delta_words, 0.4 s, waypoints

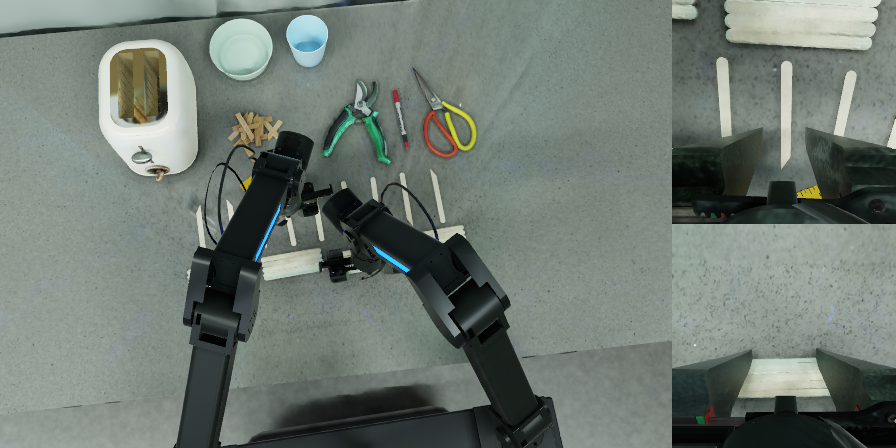R 60 1304 207, 2 99 -16, -99 -1 -15, 65. L -86 1287 315, 0 100 0, -97 0 -23, 35. Camera 1317, 0 97 22, 100 0 0

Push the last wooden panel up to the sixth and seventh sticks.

R up 1 away 10 ccw 1 open 1 L right 0 tipaway 0 close 1
